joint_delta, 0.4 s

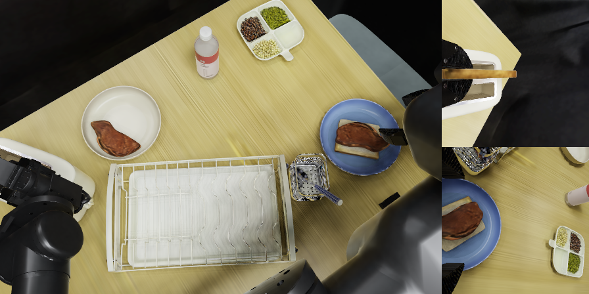R joints 1 -93 79 -133 -62 -19 -30, 184 -266 161, 54 28 -79, 28 -95 -15, 105. L joints -15 71 -33 -102 101 8 54, 507 508 250, 61 41 -68, 57 -82 1, 9. Camera 107 256 1056, 25 -17 -95, -56 -83 0

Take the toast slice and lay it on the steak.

R417498406434267607575499 L592599521332554406452499
